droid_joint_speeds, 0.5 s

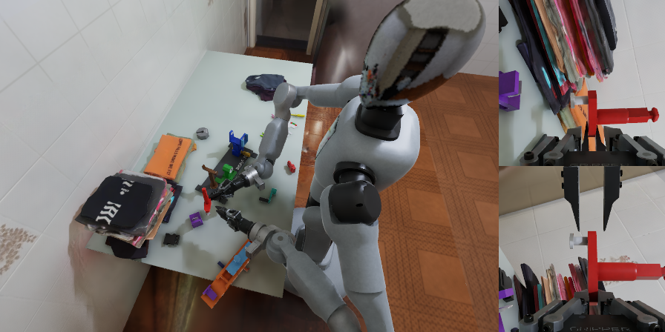R joints -7 73 -92 85 -2 -10 52, 459 197 156, 54 83 11, 19 -24 95, 10. L joints 118 -38 -26 -127 -115 -23 8, 396 233 175, 95 -22 -22, 16 -27 95, 23. Camera 134 540 1041, 21 -53 -82, -93 -38 0

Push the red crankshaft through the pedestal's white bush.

[0.14, -0.13, 0.12, 0.31, 0.01, -0.12, -0.17, 1.00, -0.12, 0.36, -0.16, -0.11, -0.11, 0.44, -0.17, 0.76]
